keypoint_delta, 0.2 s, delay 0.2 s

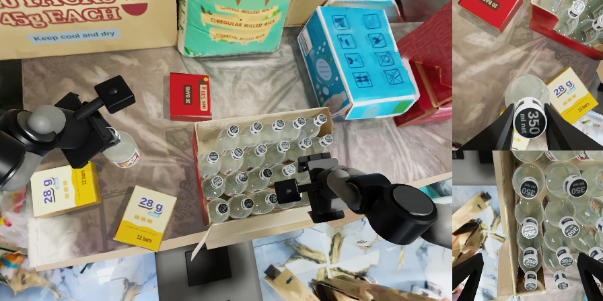R 282 558 75, 0 100 -1, -17 1 99, 89. L -133 489 159, 35 91 24, 58 -1 -82, 28. Camera 822, 16 95 27, 99 -17 0

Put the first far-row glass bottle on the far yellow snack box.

L389550457480500528510499482
